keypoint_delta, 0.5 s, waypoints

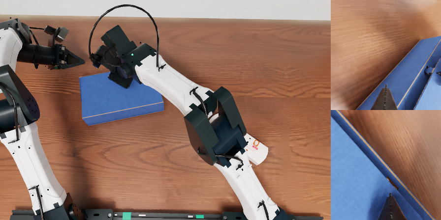R -155 657 413, -38 84 40, 41 -24 88, 0. L -293 658 458, 76 60 24, 65 -68 -34, 0. Camera 750, -1 92 39, 100 1 0

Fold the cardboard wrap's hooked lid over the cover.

R505524499507506495507506495 L500498500500498501500498502
